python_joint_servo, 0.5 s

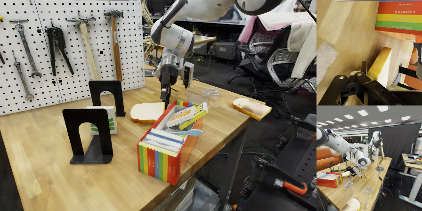R joints 3 74 -19 -59 55 77 -66, 582 90 52, -52 69 -51, -32 40 86, 77. Camera 132 528 392, 65 -59 -48, -68 -74 -1
arm.servo_j([0.051, 1.294, -0.335, -1.024, 0.952, 1.349, -1.143])
arm.gripper.move(0.077)

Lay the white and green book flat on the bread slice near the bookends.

arm.servo_j([0.109, 1.145, -0.388, -1.123, 0.924, 1.367, -1.125])
arm.gripper.move(0.080)
